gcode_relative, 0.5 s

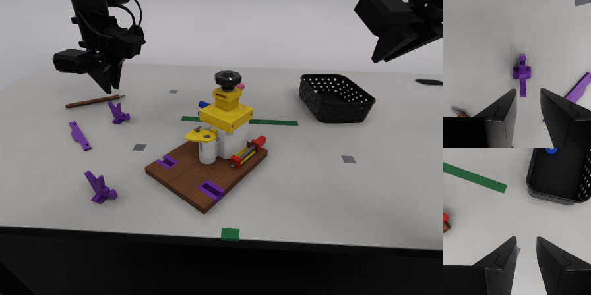R 301 -255 194, 41 14 -90, 33 -94 0, 21. L 380 254 92, 0 1 -100, -97 24 0, 25. Camera -110 -2 301, 80 2 -60, 4 -100 2

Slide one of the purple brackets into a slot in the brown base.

T1 G91 G1 X0.0 Y0.0 Z0.0 A0.0 B0.0 C0.0 S20.2
T2 G91 G1 X0.1 Y1.7 Z-9.1 A0.0 B0.0 C0.0 S24.0
